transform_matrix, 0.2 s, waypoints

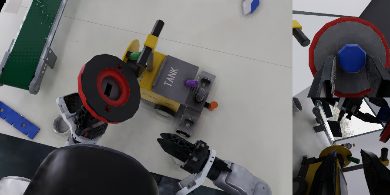R 168 -54 172, 27 96 5, 23 -11 97, 29. L 208 83 275, 59 -25 76, -60 50 63, 34. Camera 83 -36 761, 27 7 -96, 24 -97 0
right matrix: -0.933 0.231 0.274 0.168 0.254 -0.114 0.960 -0.054 0.253 0.966 0.048 0.172; gripper: 0.029
left matrix: 0.541 -0.595 0.594 0.208 0.828 0.501 -0.252 0.083 -0.148 0.628 0.764 0.275; gripper: 0.034

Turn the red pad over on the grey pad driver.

right matrix: -0.916 0.240 0.322 0.175 0.180 -0.472 0.863 -0.027 0.359 0.848 0.389 0.227; gripper: 0.030
left matrix: 0.548 -0.597 0.586 0.208 0.824 0.506 -0.255 0.082 -0.144 0.623 0.769 0.278; gripper: 0.020
